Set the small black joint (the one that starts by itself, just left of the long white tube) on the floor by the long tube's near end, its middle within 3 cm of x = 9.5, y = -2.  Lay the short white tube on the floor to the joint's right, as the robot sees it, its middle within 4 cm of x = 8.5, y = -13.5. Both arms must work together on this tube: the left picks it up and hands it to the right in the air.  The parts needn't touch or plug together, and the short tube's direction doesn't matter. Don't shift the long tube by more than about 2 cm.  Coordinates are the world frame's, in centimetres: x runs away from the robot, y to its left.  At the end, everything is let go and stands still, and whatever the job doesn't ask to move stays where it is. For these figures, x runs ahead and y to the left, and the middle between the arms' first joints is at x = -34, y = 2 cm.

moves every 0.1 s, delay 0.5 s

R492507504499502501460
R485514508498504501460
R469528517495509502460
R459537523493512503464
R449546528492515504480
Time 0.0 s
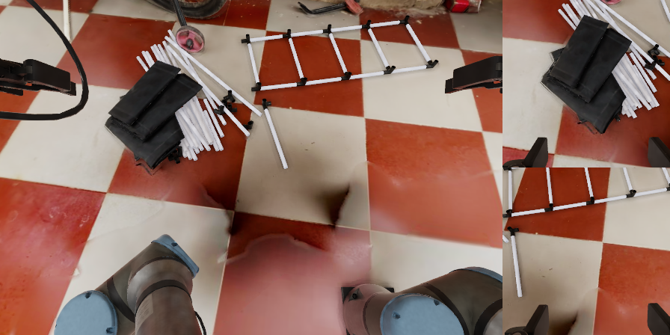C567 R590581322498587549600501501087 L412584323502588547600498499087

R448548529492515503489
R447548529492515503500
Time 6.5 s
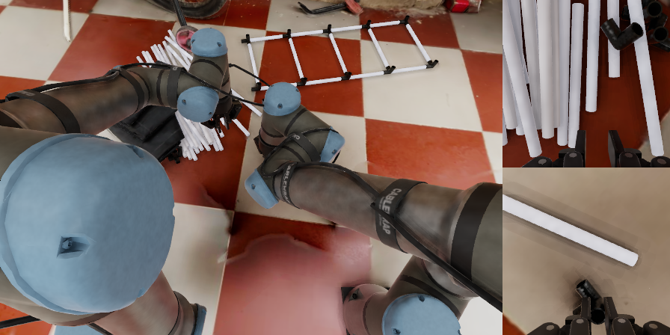C567 R513681333500600500564500423015 L476672361500600500589500545023

R504463513506483510500 L497523502
R507465519508473516500 L499515499
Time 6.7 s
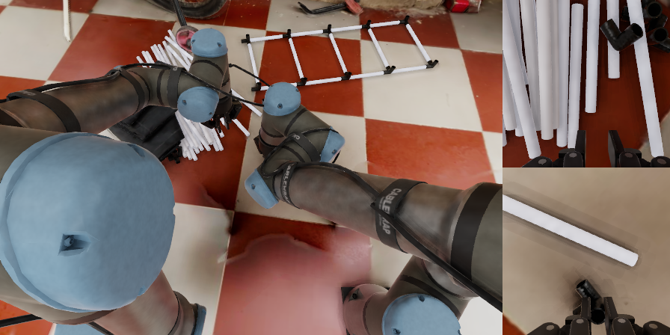C567 R513681333500600500564500423023 L475674362500600500589500545023

R508468520508471517500 L499509499
R509469522508468518500 L502503500
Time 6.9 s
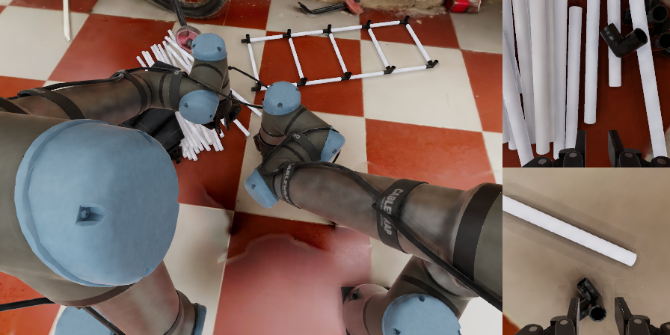C567 R513678333500600499564499423040 L475679363500600500589500545023

R509469522509469518500 L504502501
R508468522509469518500 L506501503
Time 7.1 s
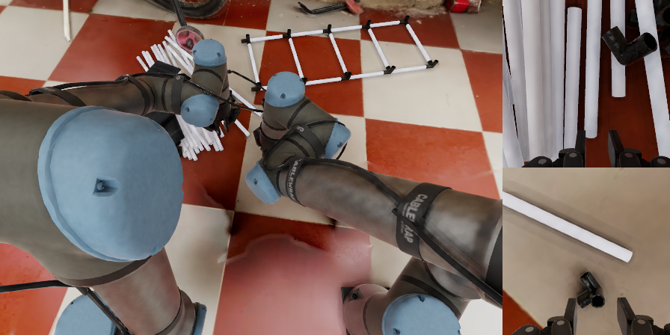C567 R514671336495600502571506430040 L474683364500600500589500545023

R508469521509470518500 L506501503
R506475518507475514500 L504499501
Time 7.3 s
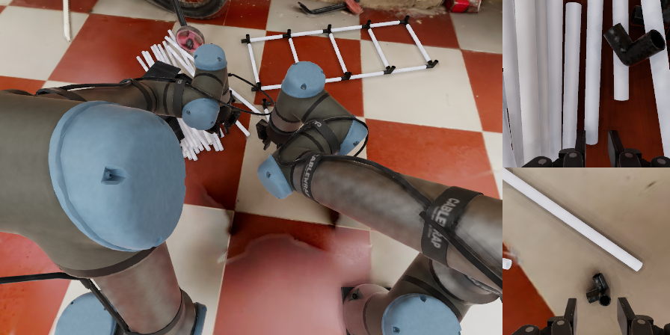C567 R515665339483598505581517445040 L474685364500600500589500545023

R505481514506480511500 L502497499
R502490507503490506500 L500498499
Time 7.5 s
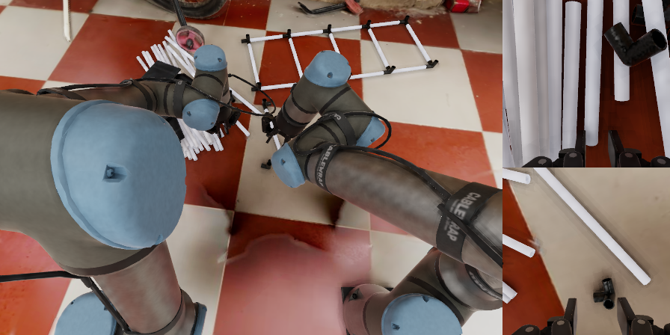C567 R517660343471596505588529463040 L475685364500600500589500545023

R501495503501496503500 L500498500
hold
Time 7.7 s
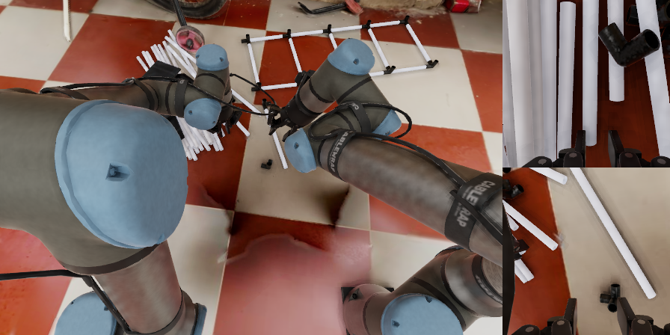C567 R518654347459591504590541482040 L476685365500600500589500545023

hold
hold
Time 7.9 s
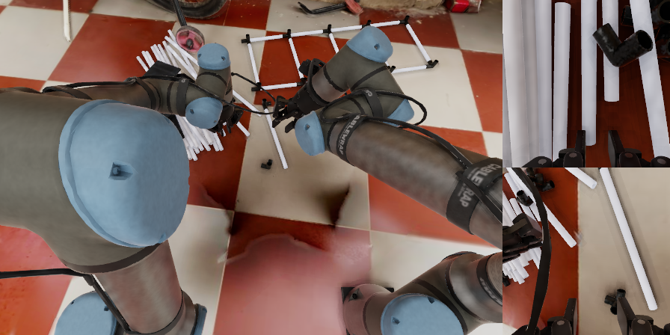C567 R519650350452588501588548496040 L476685365500600500589500545023

hold
L498499500
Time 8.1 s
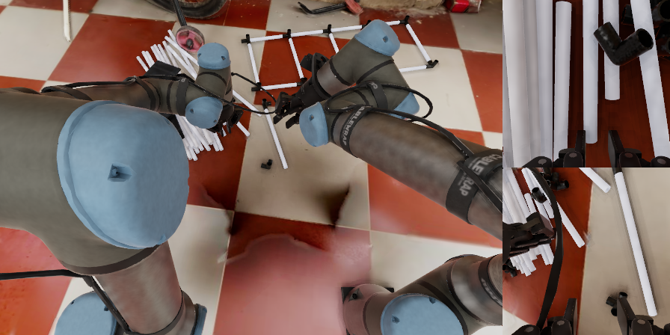C567 R519649351450587500587550499040 L476684365500600500589500545023

L495498499
L495502500
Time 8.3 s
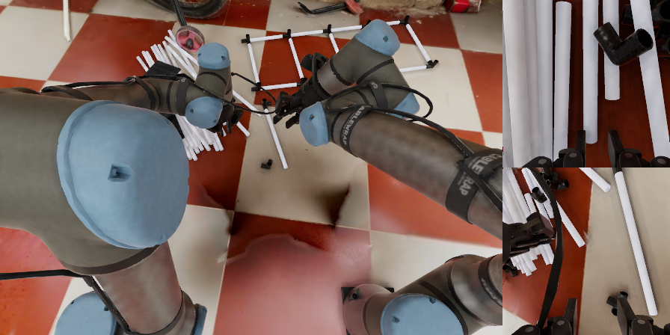C567 R519649351450587500587550499040 L476684365500600500589500545023

L496508500
L499510501
L499510500
L499506499
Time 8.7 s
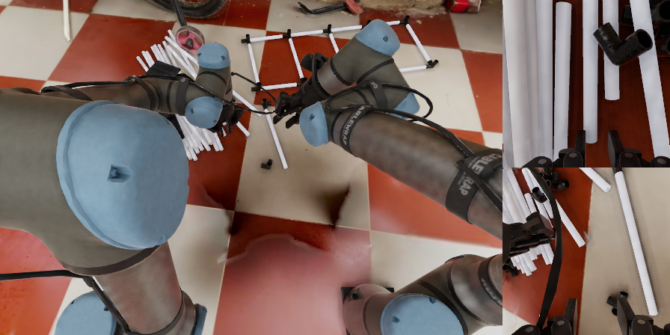C567 R519649351450587500587550499040 L476684365500600500589500545023

L499505499
L499503499
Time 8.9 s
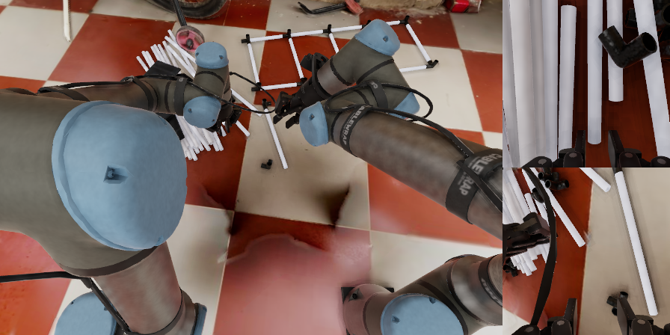C567 R519649351450587500587550499040 L475684365500600500589500545023

L500502500
L500502499
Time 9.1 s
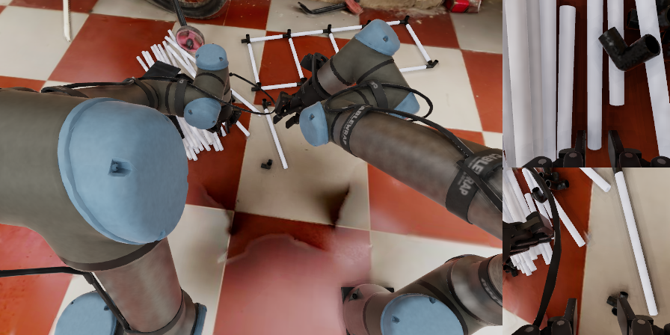C567 R519649351450587500587550499040 L475686366500600500589500545023

L500502499
L499502499
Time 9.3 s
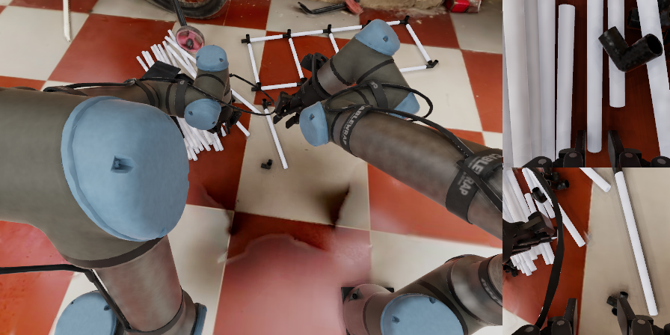C567 R519649351450587500587550499040 L475686365500600500589500545023

L499502499
L500502499
L500502499
L500502499
L500502499
L500502499
L499502499500501500476
L499502499500501500476
L498501499500501500477
L498501499500500500488
L499499492500499500488
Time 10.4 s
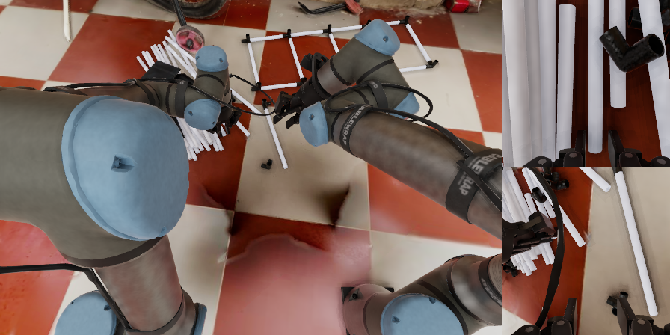C567 R519649351450587500587550499040 L475687366500600500589500545023

L499497485500498500488
L500488479
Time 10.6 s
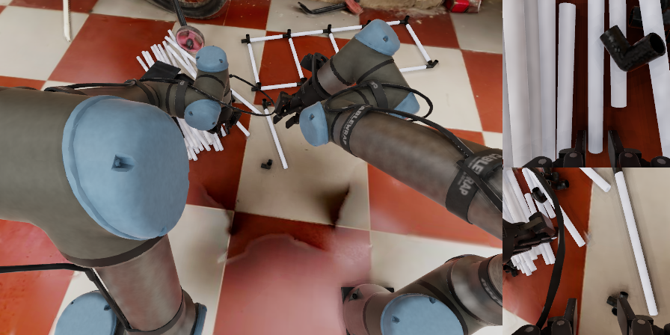C567 R519649351450587500587550499040 L475687365500600500590500544012

L501478479
L504466478
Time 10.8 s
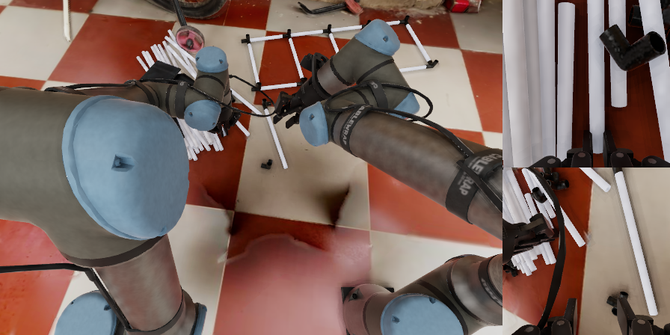C567 R519649351450587500587550499040 L474687365500600500590500544012

L507461477
L520463474502506492490
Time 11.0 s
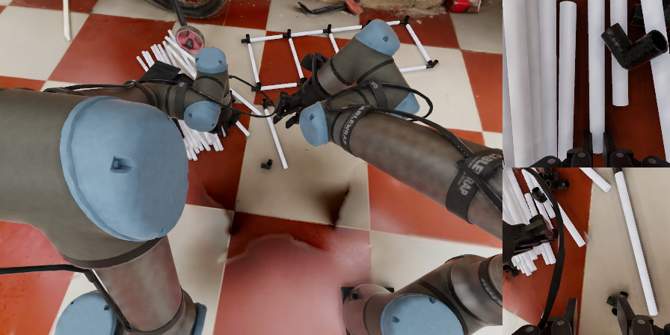C567 R519649351450587500587550499040 L474687363500600500589500545012

L532468471503512485490
L544475468505519476490
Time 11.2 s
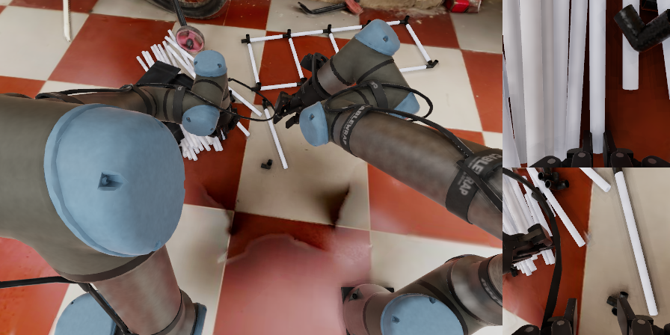C567 R519649351450587500587550499040 L474684359500600500589500546012

L548478468506521473490
R489504506 L550481466507522471490
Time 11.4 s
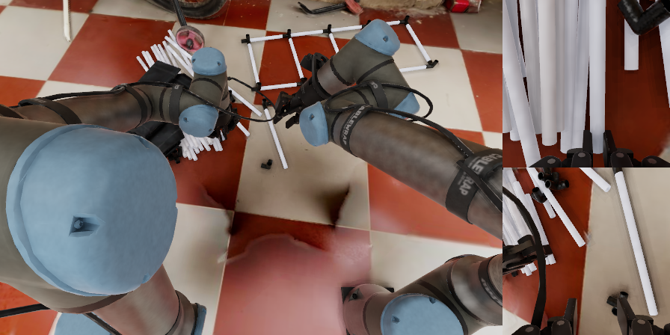C567 R519649351450587500587550499040 L475677355500600500589500546012

R477508513 L550480466507522471490
R469515515 L541483472506518476490
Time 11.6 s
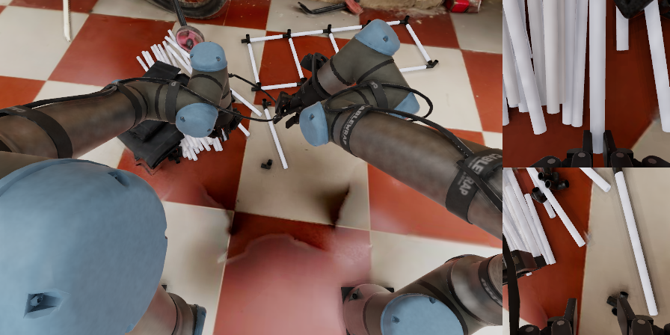C567 R519649351450587500587550499040 L481671350508600501591492540012

R471519512 L533487478505515481490
R477524506 L517493489503508490490
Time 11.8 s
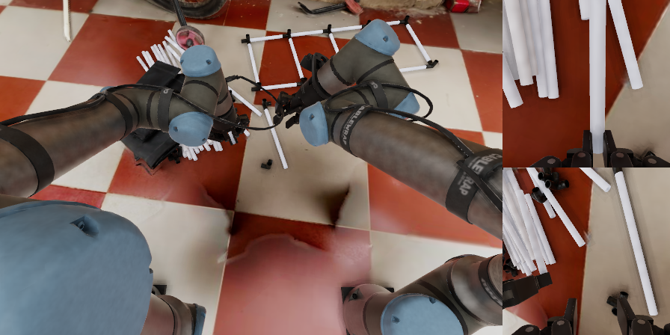C567 R519649351450587500587550499040 L489667344525597503593475527012

R481525503 L507496495502503496490
R490517500
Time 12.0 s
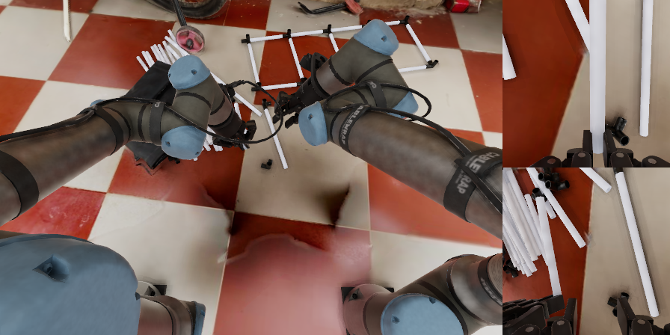C567 R516650353450587500587550499040 L499664338543590502590457513012

R496508499
hold
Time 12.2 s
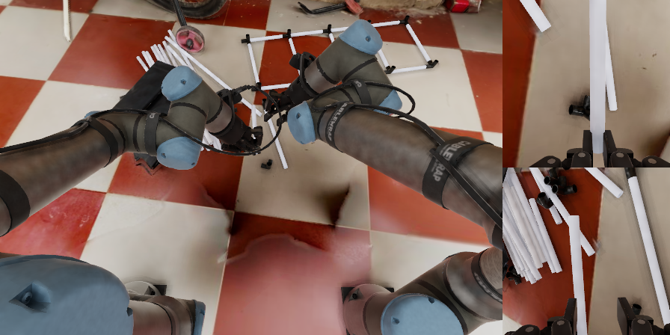C567 R511654355450587500587550499040 L505661333554584500584446503012

hold
R501501500500500500460
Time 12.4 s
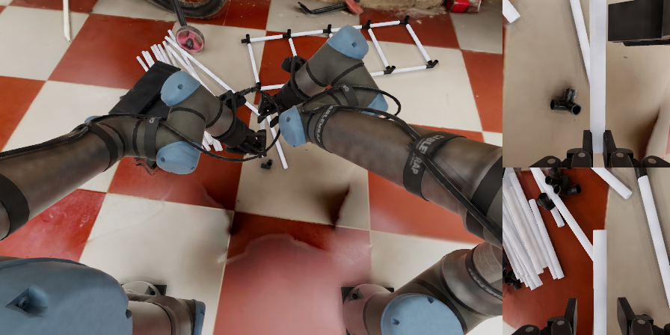C567 R507658356450586500586550499040 L507660332558582499582442499012

R502501500500500500460
R501500500500500500460
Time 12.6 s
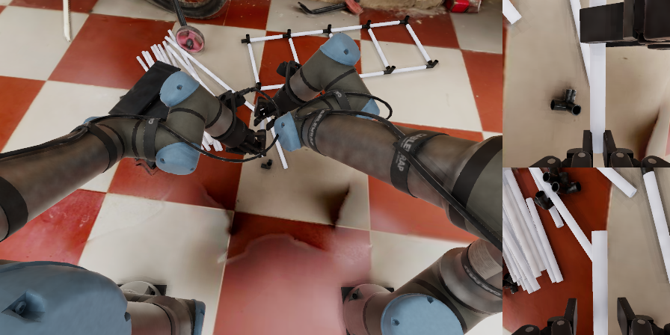C567 R506660356450586500586550499040 L507660332557582500582443500012

R501500500500500500476
R500500500500500500488
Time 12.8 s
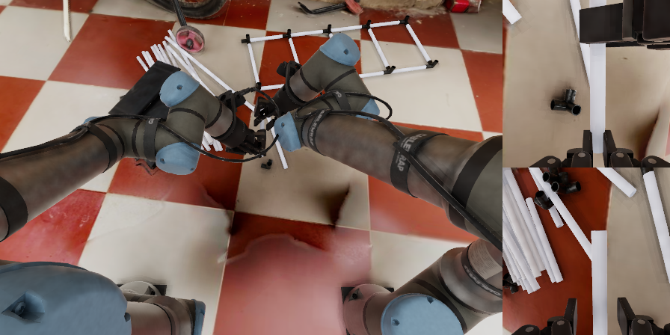C567 R506660356450587500587550499040 L507660332557582500582443500012

R500500500500500500488
R500500500500500500488 L500500500500500500540
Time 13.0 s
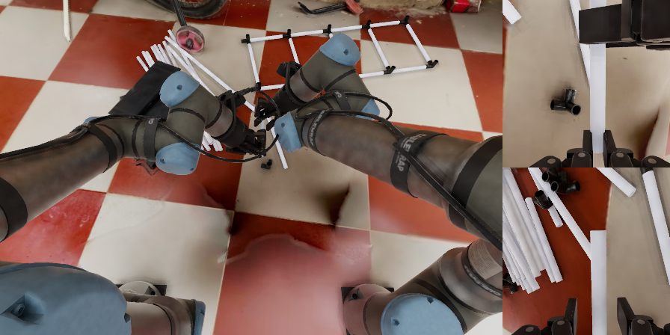C567 R506660356450587500587550499024 L507660332557582500582443499012

L500500500500500500540
L493490500500500500540
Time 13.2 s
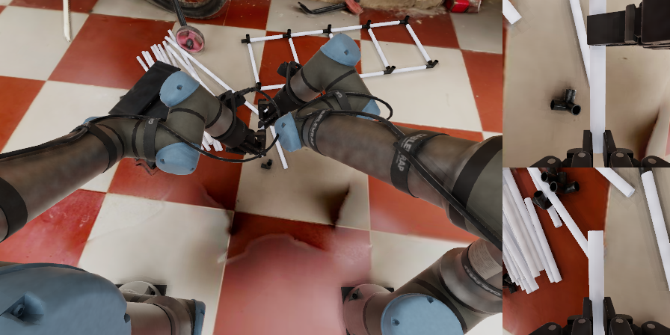C567 R506660356450587500587550499012 L507660332557582500582443499012

R500500501 L486480500500500500540
R509504496500500495490 L474463501500500500540
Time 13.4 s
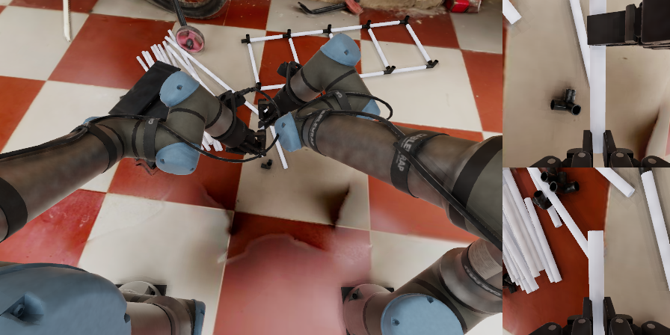C567 R506660356450587500587550499012 L507660332557582500582443499012

R519509491500500491490 L467453502500500500540
R536516481500500483490 L468454502500500500529
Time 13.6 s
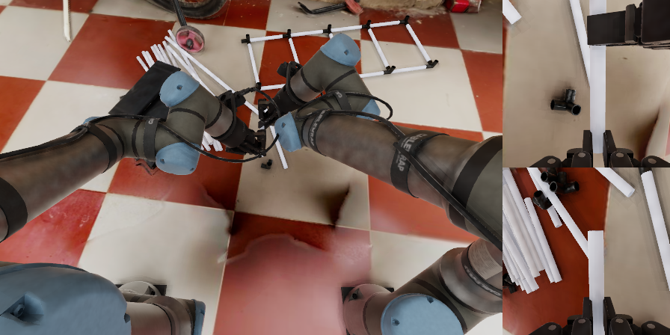C567 R506660356450587500587550499012 L507660332557582500582443499022

R546521475500500479490 L473462502500500500517
R555524470500499475490 L486480501500500500505
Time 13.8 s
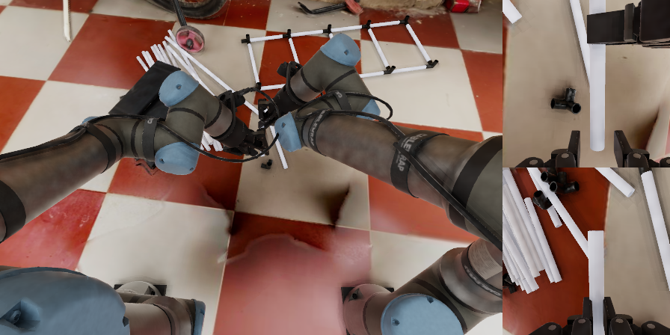C567 R506660356450587500587550499012 L505657332557582500582443499046

R557525470500499474490 L493491501
R553529472500500477490
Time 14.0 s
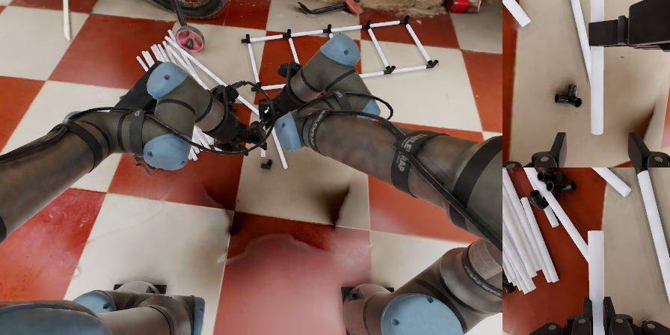C567 R509662354455589500589545499012 L499649332557582500582443499070

R548534474500500480490
R532534482500500489490
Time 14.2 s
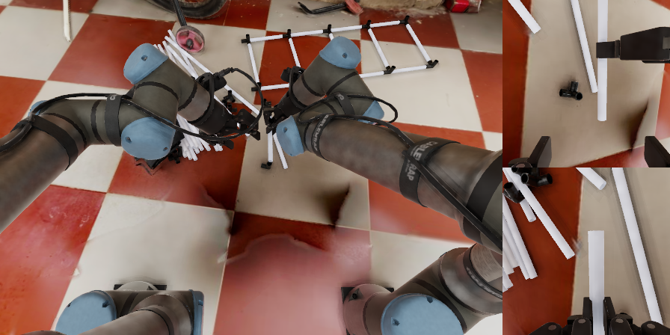C567 R517665350467594500594533499012 L494642332557582499582443499087

R519530490500500495490
R506522497
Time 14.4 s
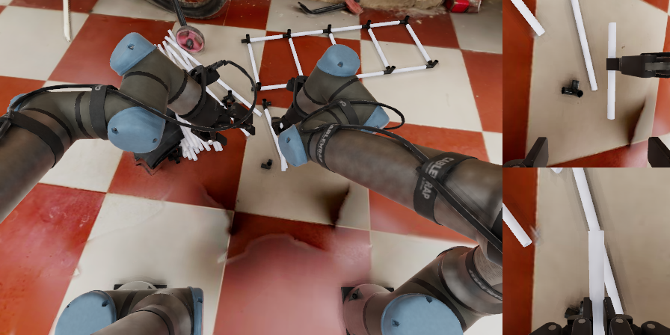C567 R528670345482598500598518500012 L493640332557582500582443499087

R503516498
R500508500
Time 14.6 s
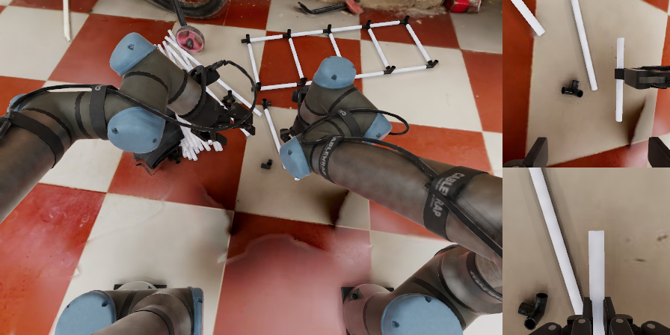C567 R537676340496600500600504499012 L493640332557582500582443499087

R500504500
hold
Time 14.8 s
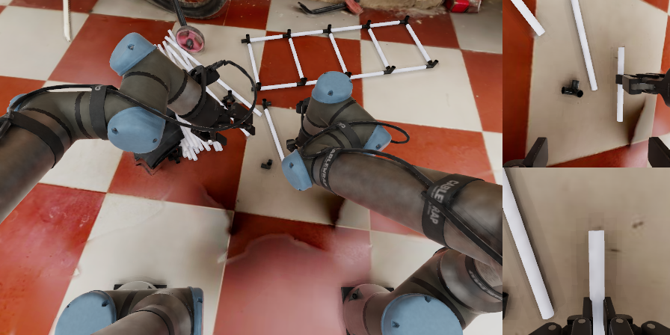C567 R541682338500600500600500499012 L493640332557582500582443499087

hold
hold
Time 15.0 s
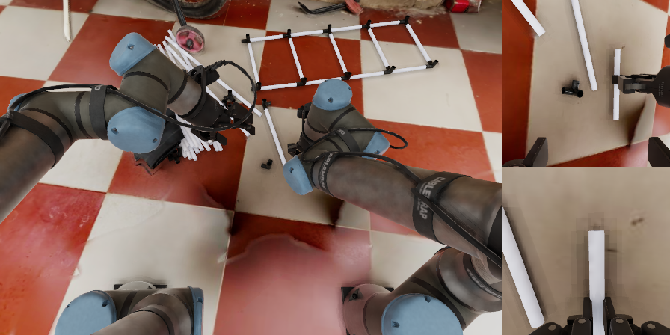C567 R542685337500600500600500499012 L493640332557582500582443499087

R499500500500500500540
R500499500500500500540
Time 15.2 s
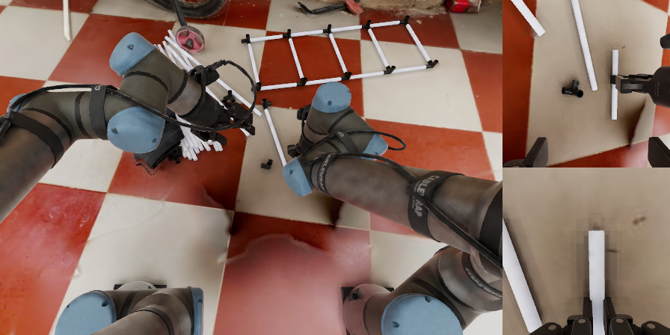C567 R542686337500600500600500499012 L493640332557582500582443499087

R500489500500500500540
R500479500500500500540
R499460501500500500540
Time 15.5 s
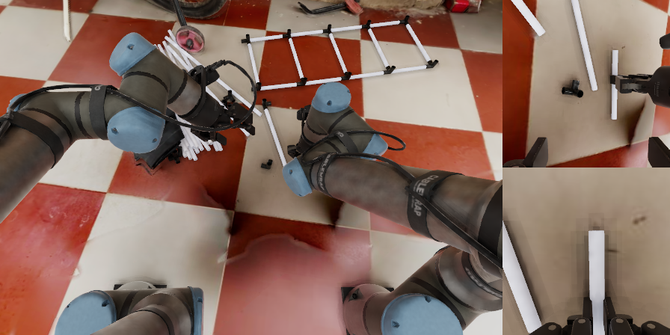C567 R542686337500600500600500499012 L493640332557582500582443499087

R500450500500500500540
R499440501500500500527
